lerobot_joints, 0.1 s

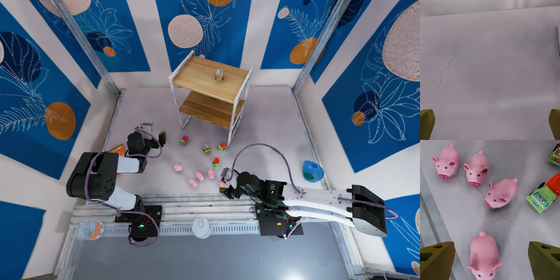R joints 67 48 11 -3 6 4, 118 -78 63, 39 66 -64, 87 -50 1, 60. L joints -2 90 20 49 4 2, 384 283 87, 92 -10 -38, -12 -99 -2, 93. Camera -110 -12 850, 50 0 -87, -2 -100 -1
{"right_j1.pos": 66.9, "right_j2.pos": 48.3, "right_j3.pos": 10.9, "right_j4.pos": -3.0, "right_j5.pos": 6.1, "right_j6.pos": 3.6, "right_grip.pos": 64, "left_j1.pos": -2.1, "left_j2.pos": 90.0, "left_j3.pos": 20.2, "left_j4.pos": 48.6, "left_j5.pos": 3.8, "left_j6.pos": 2.2, "left_grip.pos": 100}

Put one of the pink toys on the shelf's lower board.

{"right_j1.pos": 60.0, "right_j2.pos": 55.7, "right_j3.pos": 7.3, "right_j4.pos": 10.4, "right_j5.pos": -9.7, "right_j6.pos": -8.8, "right_grip.pos": 64, "left_j1.pos": -2.1, "left_j2.pos": 90.0, "left_j3.pos": 20.2, "left_j4.pos": 48.6, "left_j5.pos": 3.8, "left_j6.pos": 2.2, "left_grip.pos": 100}
